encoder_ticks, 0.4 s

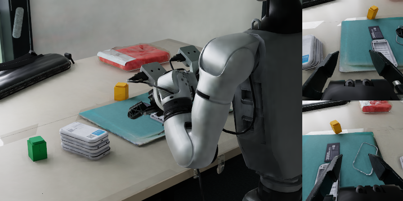R joints -31 -17 24 -18 64 47 -67, 344 -68 52, 83 -2 -56, -3 -100 -1, 64. L joints -14 14 -4 -44 -71 77 69, 275 106 63, 81 0 -58, -1 -100 -2, 74. Camera -626 849 550, 71 -60 -37, -65 -76 0
1700,1854,2325,1838,2771,2580,1281,64,1893,2209,1998,1544,1236,2918,2828,74

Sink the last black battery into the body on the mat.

1592,1928,2370,1993,2737,2571,1316,63,1943,2355,2092,1532,1181,2847,2713,75
